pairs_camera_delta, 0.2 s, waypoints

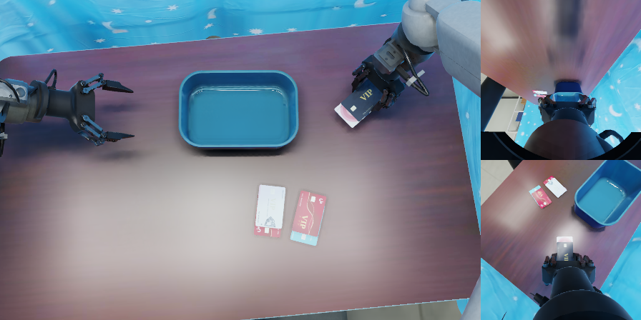R 254 -124 1229, -16 35 92, -67 -72 16, 54. L -209 -89 1143, 79 8 61, -7 -98 21, 88. Camera 1222, 0 -21 -98

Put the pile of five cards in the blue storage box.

R: position x=-50 y=-5 z=-71 grip=-10 | L: position x=+1 y=+0 z=+0 rotation rx=+0.0 ry=+0.0 rz=+0.1 grip=+1
